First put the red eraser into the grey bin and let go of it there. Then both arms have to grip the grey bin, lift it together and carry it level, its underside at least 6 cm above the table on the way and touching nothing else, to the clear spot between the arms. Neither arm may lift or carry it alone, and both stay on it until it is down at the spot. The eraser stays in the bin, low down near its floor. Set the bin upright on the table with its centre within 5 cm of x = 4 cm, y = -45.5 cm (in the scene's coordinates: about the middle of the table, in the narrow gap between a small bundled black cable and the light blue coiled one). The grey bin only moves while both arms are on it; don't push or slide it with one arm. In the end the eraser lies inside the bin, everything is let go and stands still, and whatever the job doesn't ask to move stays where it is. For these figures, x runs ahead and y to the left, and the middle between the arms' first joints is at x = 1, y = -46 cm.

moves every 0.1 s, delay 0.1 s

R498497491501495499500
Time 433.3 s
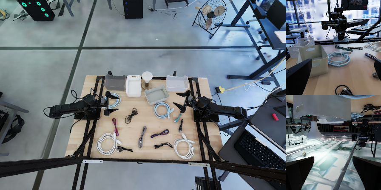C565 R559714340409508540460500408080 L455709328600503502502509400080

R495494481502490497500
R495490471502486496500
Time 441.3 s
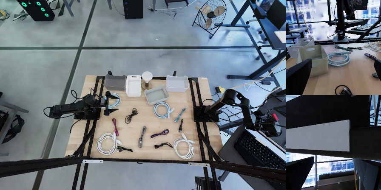C565 R724714295592530525474499596080 L455709328600503502502509400080

hold
R506503505
R511506508
R516506511
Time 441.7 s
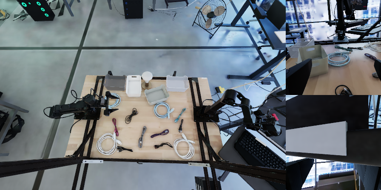C565 R725715297592530526473499596080 L455709328600503502502509400080

R518506511
R519504512
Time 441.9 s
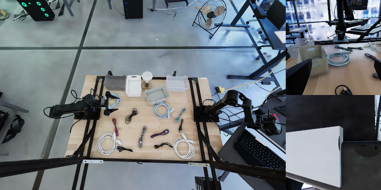C565 R728716298592531525474499596080 L455709328600503502502509400080

R520503511
R519502509
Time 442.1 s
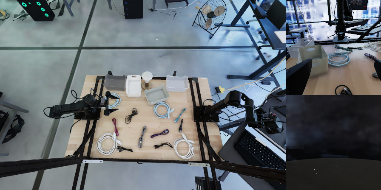C565 R732717301592531525474499596080 L455709328600503502502509400080

R518500506
R514500504
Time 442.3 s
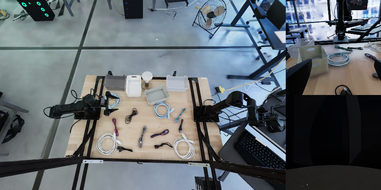C565 R736718302592531525473499596080 L455709328600503502502509400080

R511499503
R509500503
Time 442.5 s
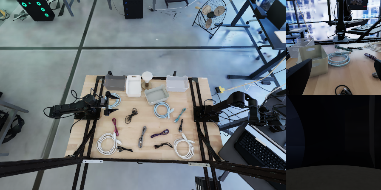C565 R739718303592531525473500596080 L455709328600503502502509400080

R508500502
R506501502
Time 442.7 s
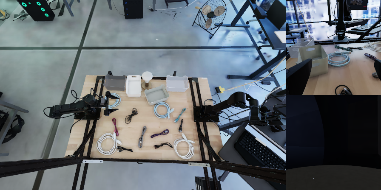C565 R740718303592531525474500596080 L455709328600503502502509400080

R505499502
R504500502
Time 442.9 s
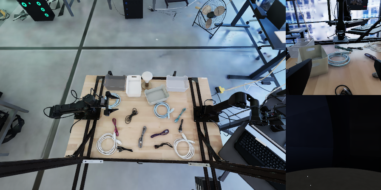C565 R741718304592531525474500596080 L455709328600503502502509400080

R505500501
R505500502
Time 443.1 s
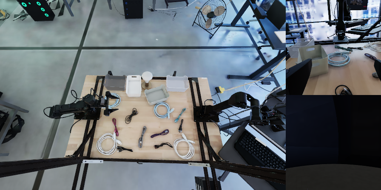C565 R742718304592531525474500596080 L455709328600503502502509400080

R504499502
R502500501
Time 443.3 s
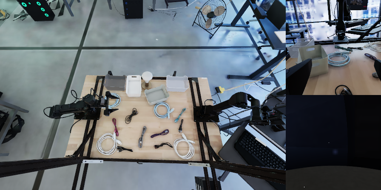C565 R743718304592531525474500596080 L455709328600503502502509400080

hold
hold
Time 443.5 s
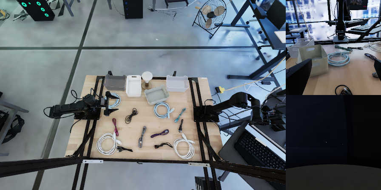C565 R743718305592531525473500596080 L455709328600503502502509400080

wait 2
R500502500500499500460
R501503500500499499460
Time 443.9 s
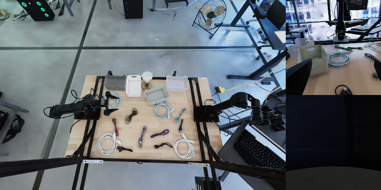C565 R743718305592531525473500596074 L455709328600503502502509400080

R500503501500500500460
R500501500500500500460
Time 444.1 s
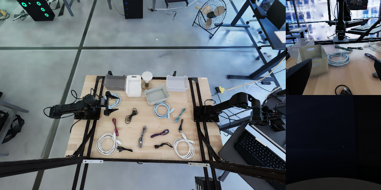C565 R744718304592530526473500596050 L455709328600503502502509400080

R500501500500500500460
R500500500500500500460
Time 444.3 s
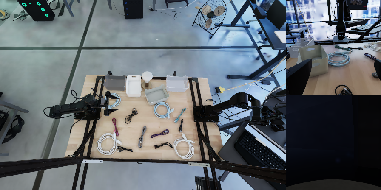C565 R744718304592530526473500596050 L455709328600503502502509400080

hold
R496499499
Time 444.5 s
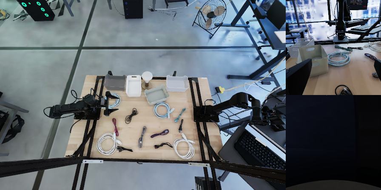C565 R744718304592530526473500596050 L455709328600503502502509400080

R494497498
R487498496
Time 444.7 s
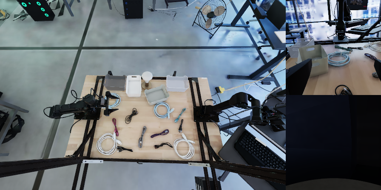C565 R743718304592530526473500596050 L455709328600503502502509400080

R483498495
R477499491
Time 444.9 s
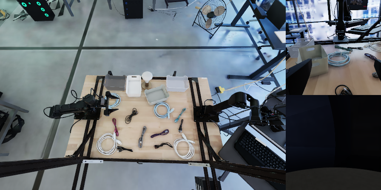C565 R740718303592530525473499596050 L455709328600503502502509400080

R474499489
R473496485
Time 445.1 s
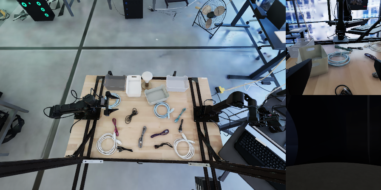C565 R735717301592530525473499596050 L455709328600503502502509400080

R477494485
R481494487
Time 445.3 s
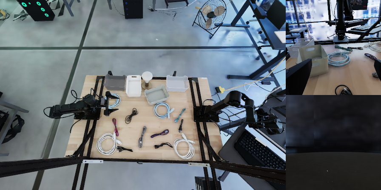C565 R731717299592530525474499596050 L455709328600503502502509400080

R490495493
R492496494
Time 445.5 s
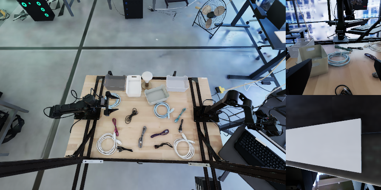C565 R727715296592530525474499596050 L455709328600503502502509400080

R492495493
R492495493
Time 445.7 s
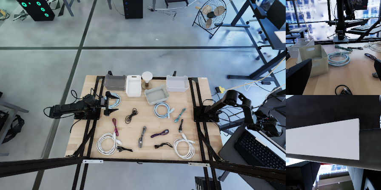C565 R725714295592530526473499596050 L455709328600503502502509400080

R494495494
R496495495
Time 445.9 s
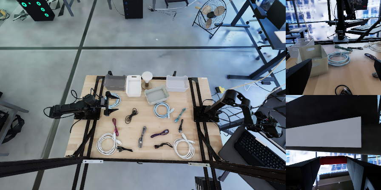C565 R724714293592530526473499596050 L455709328600503502502509400080

R497495496
R497496497
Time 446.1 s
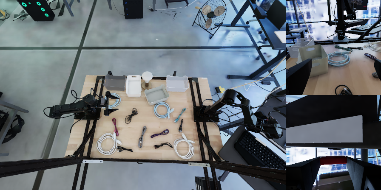C565 R723713292592530526473499596050 L455709328600503502502509400080

R497497497
R497497497
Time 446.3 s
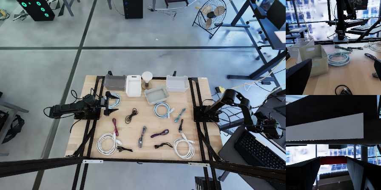C565 R722712292592530526473499596050 L455709328600503502502509400080

R496497497
R498497498
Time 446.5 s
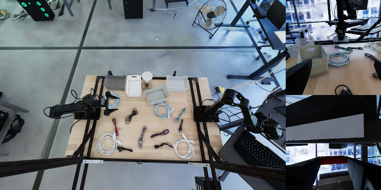C565 R722712291592530526473499596050 L455709328600503502502509400080

hold
hold
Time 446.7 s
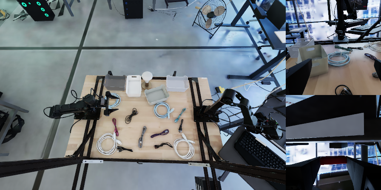C565 R721712291592530526474499596050 L455709328600503502502509400080

hold
hold
R493497494503503503490 L500500500500500500460
